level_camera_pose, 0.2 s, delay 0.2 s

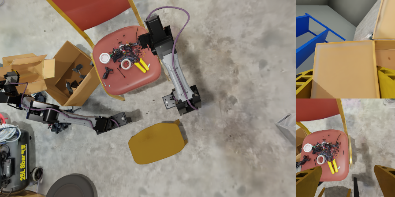R -118 925 362, -28 82 50, 93 11 34, 93. L -992 985 226, -40 -8 91, 51 81 29, 72. Camera 1659, -16 99 6, 99 16 0
R470731341472582550593511534093 L252746307460492591551581529072

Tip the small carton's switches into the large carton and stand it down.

R470731340472582550593511534094 L247753273448509585567566534061
